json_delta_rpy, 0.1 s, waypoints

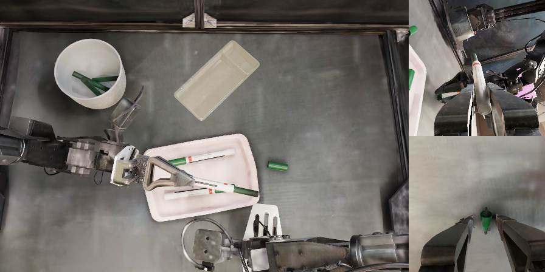R -44 -111 12, 0 1 -100, 99 -11 0, 23. L 67 16 126, -16 -99 3, -24 6 97, 13. Camera -3 -5 703, 25 -1 -97, 1 -100 1

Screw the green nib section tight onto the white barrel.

{"right": {"position": {"x": 1.3, "y": 0.2, "z": -2.6}, "rotation": {"roll": 0.0, "pitch": -0.2, "yaw": 0.6}, "grip": 0.31}, "left": {"position": {"x": -0.2, "y": 0.0, "z": 0.3}, "rotation": {"roll": 0.2, "pitch": 0.2, "yaw": -0.2}, "grip": 0.00}}
